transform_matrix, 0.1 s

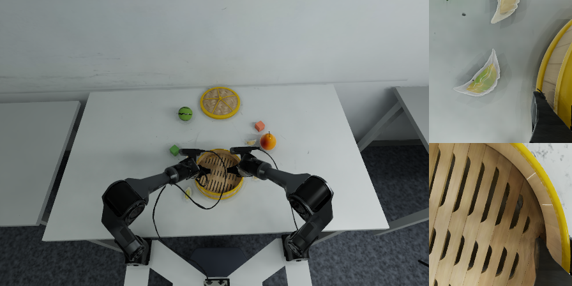R 293 -125 48, 29 -3 -96, 0 -100 3, 20. L 297 87 49, 35 0 -94, -4 -100 -1, 20. Camera -130 -6 996, 52 0 -86, -2 -100 -2
right matrix: 0.957 0.000 0.290 0.293 0.008 -1.000 -0.027 -0.125 0.290 0.028 -0.957 0.048; gripper: 0.020
left matrix: 0.938 -0.036 0.345 0.297 -0.039 -0.999 0.000 0.087 0.345 -0.013 -0.938 0.049; gripper: 0.020

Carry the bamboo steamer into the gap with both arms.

right matrix: 0.957 -0.016 0.290 0.292 -0.009 -1.000 -0.023 -0.125 0.290 0.020 -0.957 0.048; gripper: 0.054
left matrix: 0.939 -0.016 0.345 0.297 -0.017 -1.000 0.000 0.086 0.345 -0.006 -0.939 0.049; gripper: 0.059
